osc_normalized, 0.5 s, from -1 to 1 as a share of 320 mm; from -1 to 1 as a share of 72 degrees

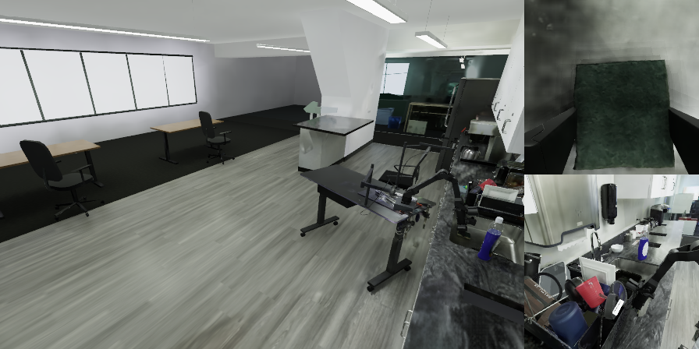R 422 4 22, 34 -1 -94, 0 -100 1, 65. Camera 208 -2235 1180, -56 73 -38, 79 61 0

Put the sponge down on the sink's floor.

[0.002, 0.000, -0.012, 0.000, 0.000, 0.000, -0.38]
